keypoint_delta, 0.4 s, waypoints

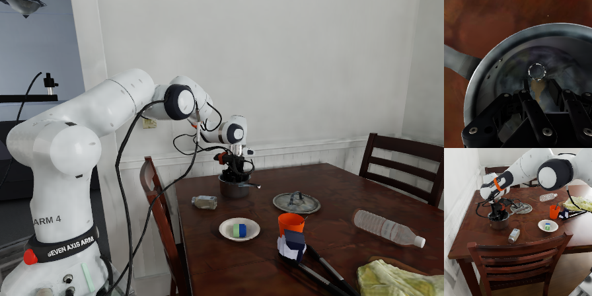R 43 474 1108, -10 98 -15, -82 0 57, 36. Camera 494, -1 23 97, 100 3 0

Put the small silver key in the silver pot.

R499491498502500497495500503
